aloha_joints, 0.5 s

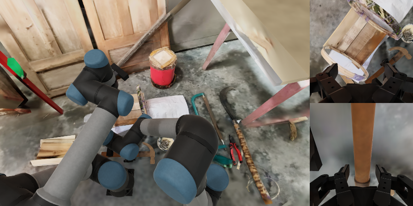R joints -123 -72 120 -121 -101 -33, 153 169 27, 0 -34 -94, 100 3 -1, 50. L joints -204 -120 114 -90 -90 18, 330 229 350, 9 -4 -100, -67 -74 -3, 85. Camera -156 16 1087, 53 3 -85, 2 -100 -2
[-3.559, -2.090, 1.989, -1.565, -1.574, 0.316, 1.00, -2.141, -1.254, 2.096, -2.118, -1.763, -0.574, 0.59]

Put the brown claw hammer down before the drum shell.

[-3.559, -2.090, 1.989, -1.565, -1.574, 0.316, 1.00, -2.157, -1.408, 2.103, -1.975, -1.768, -0.591, 1.00]
